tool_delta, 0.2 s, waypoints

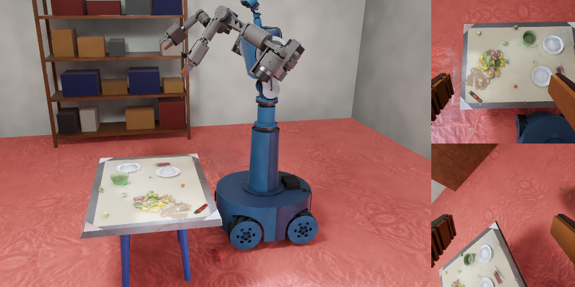R -319 254 2451, -77 63 -12, 30 51 81, 68. L -134 288 1662, -55 83 -8, -16 -1 99, 68. Base. Camera 865, 0 34 94, 100 0 0

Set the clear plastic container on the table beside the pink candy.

R500500500 L500500500500500500500 B509495497
